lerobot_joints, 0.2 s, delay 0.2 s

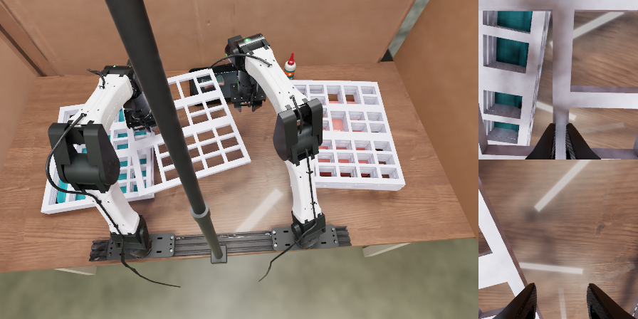R joints 22 122 123 -90 0 21, 388 -94 183, 6 0 -100, 2 -100 1, 38. L joints -5 104 89 -72 -2 -22, 351 222 148, 6 1 -100, 29 -96 0, 8. Camera -162 -45 873, 47 -2 -88, -5 -100 -1
{"right_j1.pos": 21.8, "right_j2.pos": 122.3, "right_j3.pos": 123.5, "right_j4.pos": -90.2, "right_j5.pos": -0.5, "right_j6.pos": 20.9, "right_grip.pos": 41, "left_j1.pos": -5.5, "left_j2.pos": 104.1, "left_j3.pos": 89.1, "left_j4.pos": -72.0, "left_j5.pos": -2.3, "left_j6.pos": -22.3, "left_grip.pos": 9}

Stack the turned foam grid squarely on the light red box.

{"right_j1.pos": 21.8, "right_j2.pos": 122.3, "right_j3.pos": 123.5, "right_j4.pos": -90.2, "right_j5.pos": -0.5, "right_j6.pos": 20.9, "right_grip.pos": 41, "left_j1.pos": -15.4, "left_j2.pos": 110.4, "left_j3.pos": 98.7, "left_j4.pos": -75.4, "left_j5.pos": -2.9, "left_j6.pos": -24.0, "left_grip.pos": 0}
